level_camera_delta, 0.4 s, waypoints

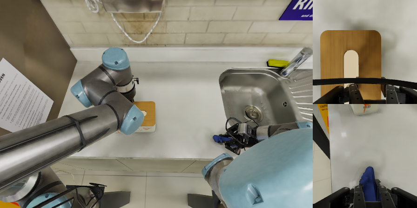R 287 733 199, -52 83 17, 31 0 95, 27. L -129 658 340, 0 100 0, 0 0 100, 47. Camera 755, -2 88 47, 100 2 0

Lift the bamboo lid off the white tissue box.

R501489501500500500473 L500500500500500500460
